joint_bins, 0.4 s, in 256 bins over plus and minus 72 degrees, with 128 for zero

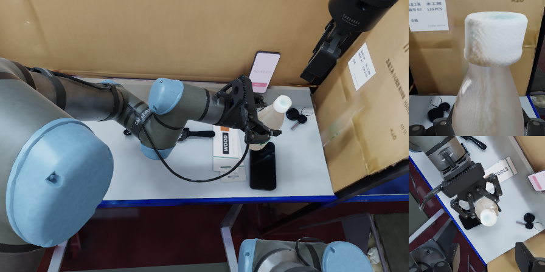R joints 84 -110 92 -72 -91 -63, 341 -288 423, 1 0 -100, 84 -54 1, 63. L joints -128 -129 -105 22 44 24, 354 -310 178, 0 -94 -34, -100 0 0, 58. Camera 0 -5 825, 43 -17 -89, -6 -99 16

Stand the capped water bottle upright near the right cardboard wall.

112 126 127 131 128 112 184 116 113 157 119 139 120 52
